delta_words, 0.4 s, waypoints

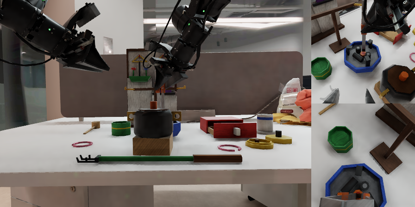R 16 -33 558, -49 71 51, 72 0 69, 27. L -124 -71 443, 65 42 64, 70 0 -71, 28. Camera 118, 0 3 100, 100 2 0

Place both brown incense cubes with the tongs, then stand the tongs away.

R left 2 up 1 near 1 tipaway 0 close 11 L right 0 open 1
